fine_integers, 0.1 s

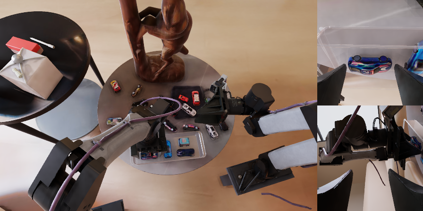R 219 -123 154, 30 95 -3, -12 0 -99, 57. L 166 72 21, -2 2 -100, -16 -99 -2, 76. Camera 20 75 738, 42 -11 -90, -27 -96 0
21896,-12287,15421,-15710,3356,-1507,5663,16602,7159,2081,-31138,2484,413,7606

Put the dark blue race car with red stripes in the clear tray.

21900,-12286,15435,-15707,3367,-1495,5766,17351,6290,4527,-31505,2509,-121,7592
